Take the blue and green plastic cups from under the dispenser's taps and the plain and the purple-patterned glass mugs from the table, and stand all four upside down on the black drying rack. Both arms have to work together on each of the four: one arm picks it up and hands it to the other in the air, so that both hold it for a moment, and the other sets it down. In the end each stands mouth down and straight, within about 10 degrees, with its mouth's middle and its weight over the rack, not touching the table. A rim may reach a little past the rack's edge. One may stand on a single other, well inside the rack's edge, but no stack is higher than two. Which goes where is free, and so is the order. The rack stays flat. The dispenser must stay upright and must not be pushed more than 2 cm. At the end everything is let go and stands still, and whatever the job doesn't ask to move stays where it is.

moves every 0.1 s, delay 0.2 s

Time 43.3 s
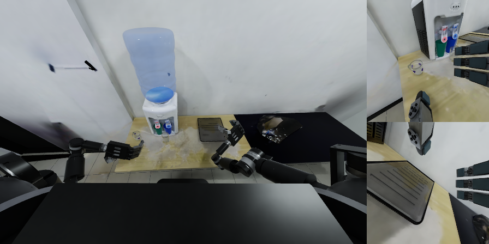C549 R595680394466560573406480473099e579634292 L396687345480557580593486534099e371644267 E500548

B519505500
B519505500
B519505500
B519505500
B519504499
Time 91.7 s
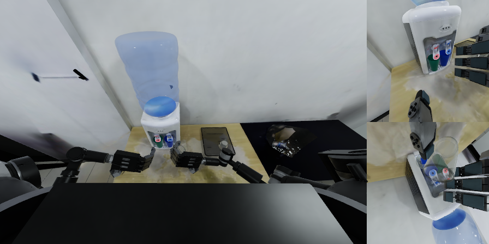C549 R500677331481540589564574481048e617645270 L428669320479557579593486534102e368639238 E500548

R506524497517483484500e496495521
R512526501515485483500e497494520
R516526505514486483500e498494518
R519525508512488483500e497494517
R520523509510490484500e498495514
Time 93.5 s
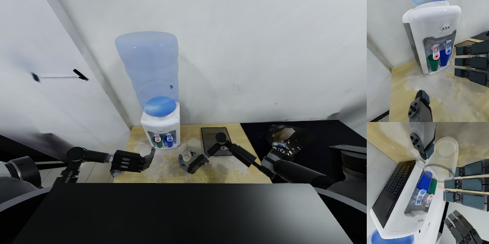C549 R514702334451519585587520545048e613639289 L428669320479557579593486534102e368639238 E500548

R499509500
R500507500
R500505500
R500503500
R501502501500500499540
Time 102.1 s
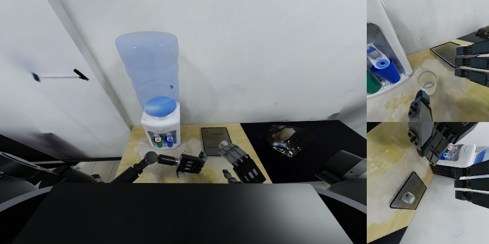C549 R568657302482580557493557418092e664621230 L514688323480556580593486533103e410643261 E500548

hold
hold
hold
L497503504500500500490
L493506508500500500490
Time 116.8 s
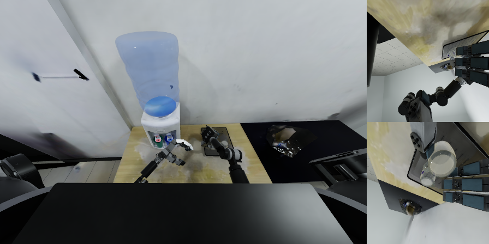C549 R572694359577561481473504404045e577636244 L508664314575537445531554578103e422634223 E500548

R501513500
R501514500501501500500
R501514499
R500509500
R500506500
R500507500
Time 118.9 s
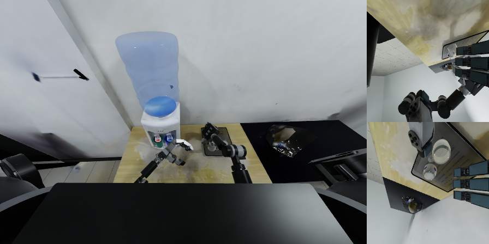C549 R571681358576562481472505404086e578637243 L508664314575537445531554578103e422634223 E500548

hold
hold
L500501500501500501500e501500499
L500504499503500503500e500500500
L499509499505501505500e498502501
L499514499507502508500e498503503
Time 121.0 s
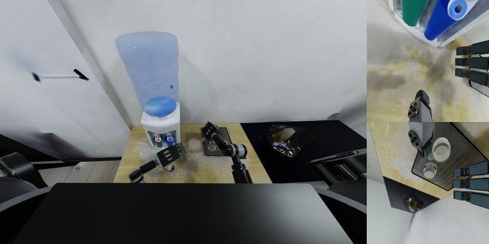C549 R572680358576562481472506404086e578637244 L490702325490598518538486591103e413641234 E500548

L480509522526512518500e491505512
L482506521526512517500e491504513
L484503519525512517500e492504511
L487500518525513516500e492504512
L489498516524513514500e492503512
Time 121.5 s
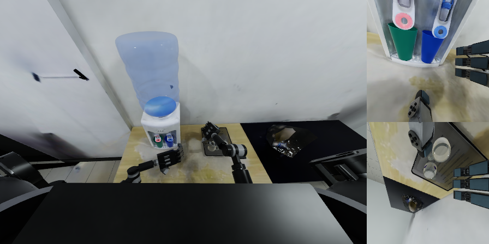C549 R572680358576562481472506404086e578637244 L480707336471572563562464570103e409643241 E500548

L491497514522513513500e492503512
L493497512521513512500e493503511
L494496509520512510500e493502511
L495496506518512509500e493502509
L497496505517512509500e494502509
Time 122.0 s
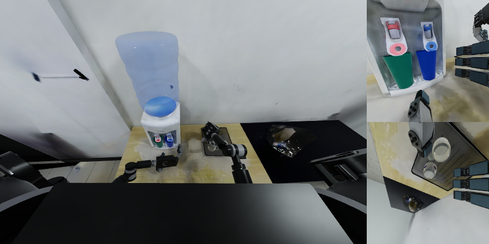C549 R572680358576562481472506404086e578637244 L474706345479524595587460530103e404645247 E500548

L498496503516511507500e495501508
L498497502513509506500e495501507
L498498501511508505500e495501506
L499498500510507504500e496501505
L499499499507506503500e497501504
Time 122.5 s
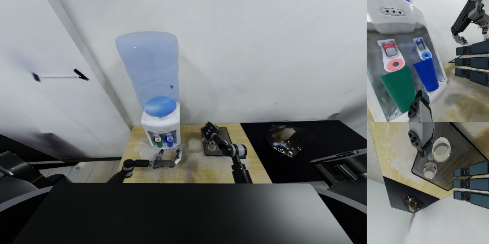C549 R572680358576562481472506404086e578637244 L472703347497493600595468501103e401645252 E500548

L499499499505504502500e498501503
L500499500503502502500e499500501
Le500500500
hold
hold
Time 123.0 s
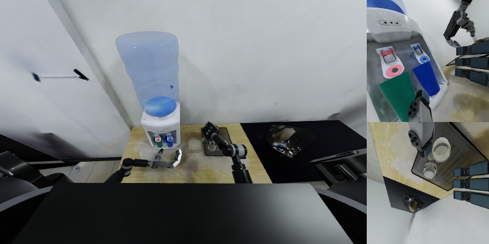C549 R572680358576562481472506404086e578637244 L472703346506483598596473490103e400646254 E500548

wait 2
L501501505500501500471
L502501511500501501471
L502500514500501502500
L502499515500501502500
L502500514500500502500
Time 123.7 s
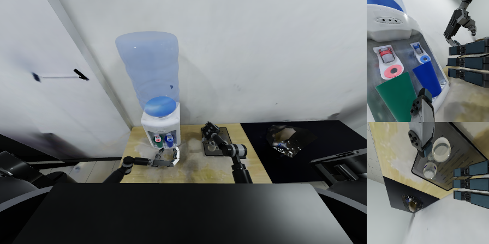C549 R572680358576562481472506404086e578637244 L472703350507483598596474489074e400646257 E500548

L502500514501500502500
L502500512501501502500
L502500512
L501500513
L501500514
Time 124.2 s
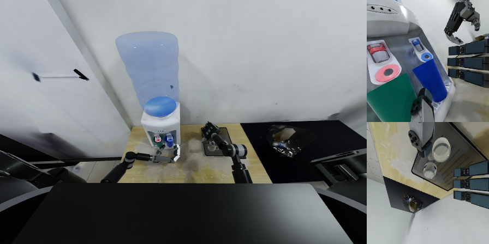C549 R572680358576562481472506404086e578637244 L473703357508482598597477488074e401645264 E500548

L501500514
L501499512
L501500509
L501500509
L500500506500500500493
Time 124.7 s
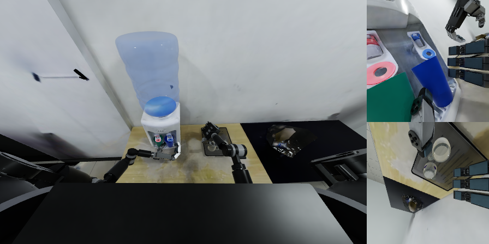C549 R572680358576562481472506404086e578637244 L475703362510483598597478487074e403644271 E500548

L500499503500500500493
L500499502500499500477
L499500501500499500475
hold
hold
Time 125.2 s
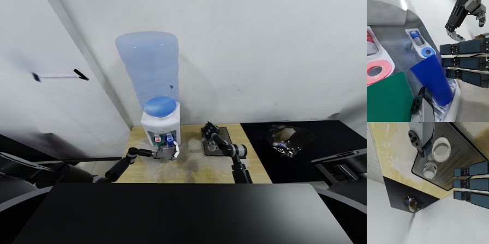C549 R572680358576562481472506404086e578637244 L475704363510484598596477486045e403644273 E500548

hold
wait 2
L500498497496500500500
L499497493492500501500
L499496491491500501500
L500496491490501501500
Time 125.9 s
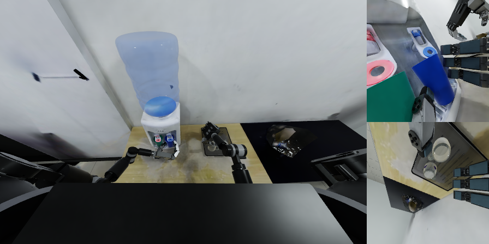C549 R572680358576562481472506404086e578637244 L474703363508489599597478489043e403644272 E500548

L500497489495501500500
L500499487
L499501486
L498502485
L499501486
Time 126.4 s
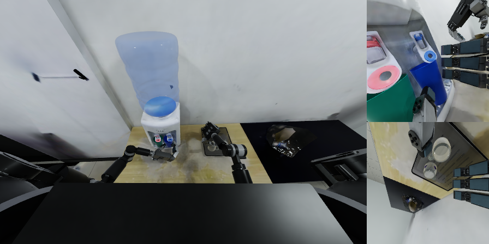C549 R572680358576562481472506404086e578637244 L473701359509498600597477491042e400644269 E500548

L500501490
L499501490
L499501487
L499502485
L499502486
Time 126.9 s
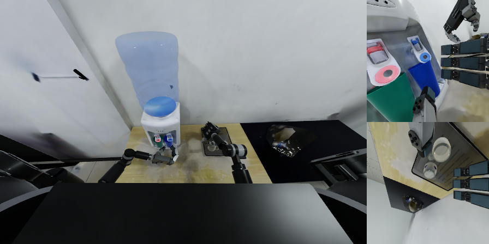C549 R572680358576562481472506404086e578637243 L473702351509498600597477490042e398645262 E500548

L499501490
L500487485
L501473477
L502470473
L502468473
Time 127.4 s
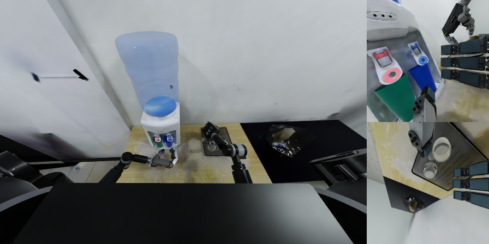C549 R572680358576562481472506404086e578637244 L472698344508498600597477492042e396645254 E500548

L501482485
L500496496
hold
hold
hold
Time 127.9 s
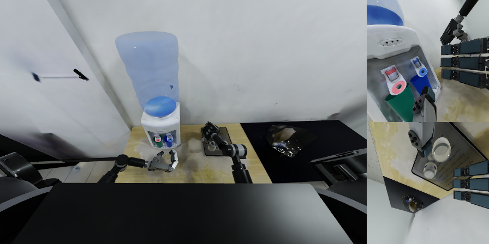C549 R572680358576562481472506404086e578637243 L473688335509498600597477491042e393645244 E500548

L500505505501499500533
L500509509503498500533
L500510509503498499509
L500510509503498499500
L500511509503498499500
L500509509502498499500
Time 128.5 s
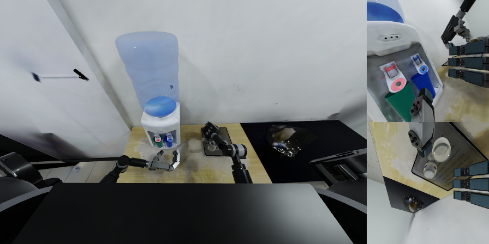C549 R572680358576562481472506404086e578637244 L473692338507494600597477492075e395645245 E500548

L500508508502498499500
L500505505
L500505504501498500500
L500506506502498499500
L500506505
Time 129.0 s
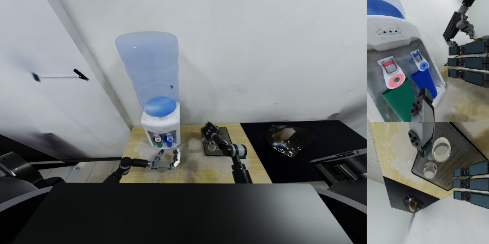C549 R572680358576562481472506404086e578637244 L473696342504490599597476493074e397645247 E500548

L500505505501499500500
L500504505
L500505504501499499500
L500504504
L500503503501499500500
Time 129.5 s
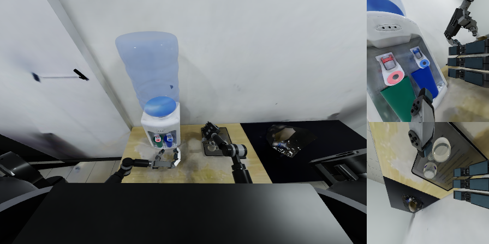C549 R572680358576562481472506404086e578637244 L473699345502487599597475495074e399645248 E500548

L500503503
L500504502501499500500
L500503502
L500502502
L500502503501500499500
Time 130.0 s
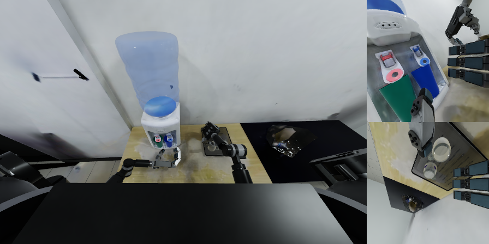C549 R572680358576562481472506404086e578637244 L473700346500485599597475496074e401645249 E500548

L500502502
L500502502
L500502502501499500500
L500501501
L500502501
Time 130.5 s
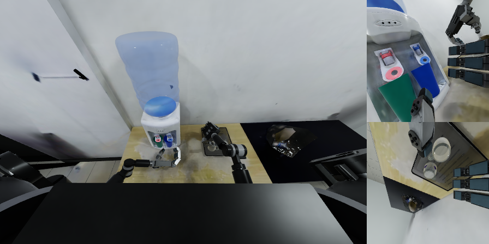C549 R572680358576562481472506404086e578637244 L473702347500484599597474496074e402645251 E500548

L500502502
L501502502
L500502502501499500500
L500502501
L500502501
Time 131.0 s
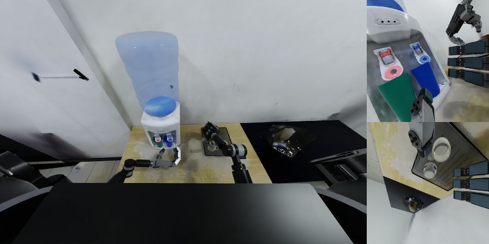C549 R572680358576562481472506404086e578637244 L473702348499483599597474497074e402645251 E500548

hold
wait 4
L500500501
L500500502
L500500503
L500500503
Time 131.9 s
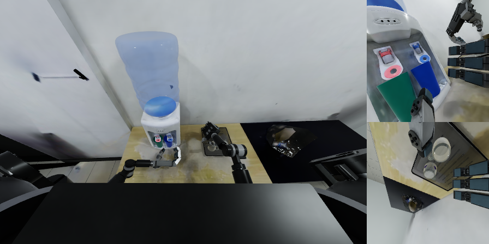C549 R572680358576562481472506404086e578637244 L473703349498483598597474497074e403645251 E500548

L500500502
L500501502
L500501503
L500500503
L500500502
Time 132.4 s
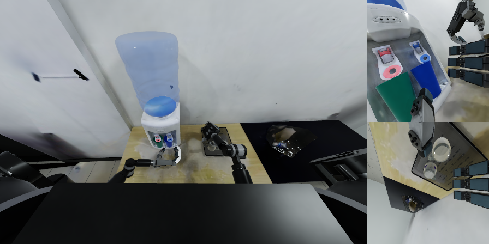C549 R572680358576562481472506404086e578637244 L474703350498483598596474498074e403645253 E500548

L500500502
L500500502
L500500503
L499501503
L499500502
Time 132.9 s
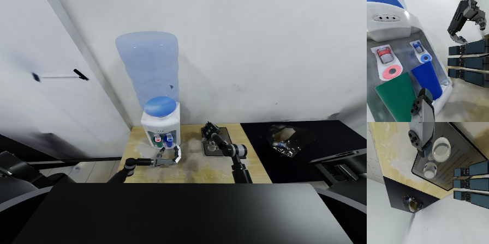C549 R572680358576562481472506404086e578637244 L474703352498483598596474498074e404645254 E500548

L500500502500500499500
L500500503
L500501503
L500501502
L500500502
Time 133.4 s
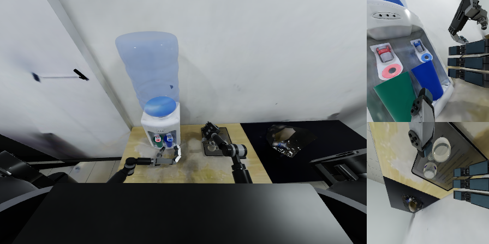C549 R572680358576562481472506404086e578637244 L473703353498483598596473498074e404645255 E500548

L500500502
L500500502
L500500503
L500500503
L500500502
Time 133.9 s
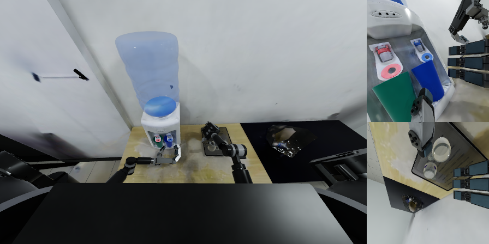C549 R572680358576562481472506404086e578637244 L473703354498483598596473498074e404645256 E500548

L500501502
L500501502
L500500503
L499500503
L500500502
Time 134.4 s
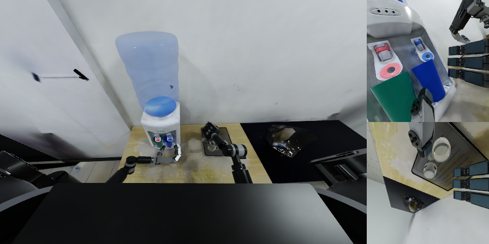C549 R572680358576562481472506404086e578637244 L473703355497483598596473498074e404645257 E500548

L500500502
L500501502
L500501502
L500500503
L500500503
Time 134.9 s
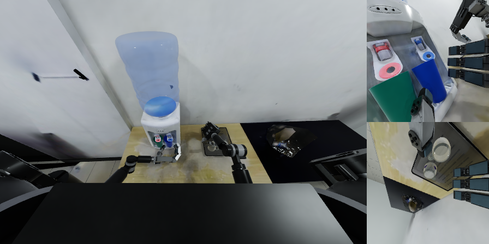C549 R572680358576562481472506404086e578637244 L473703357497483598596473498074e404645259 E500548

L500500502
L500500501
L500500502
L500500502
L500500502
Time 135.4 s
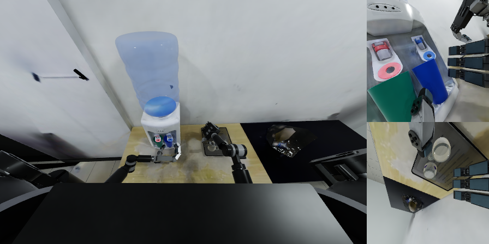C549 R572680358576562481472506404086e578637244 L473703358497483598596473498074e404645260 E500548

L500501502
L499501503
L499500503
L500500502
L500500502
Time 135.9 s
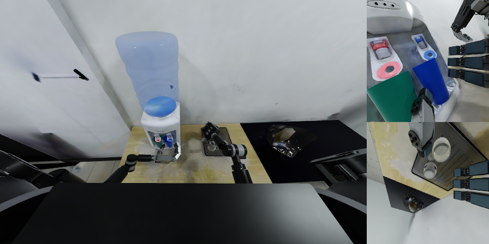C549 R572680358576562481472506404086e578637244 L473703359497483598596473498074e405645261 E500548

L500500503
L500500503
L500500502
L500501502
L500501503
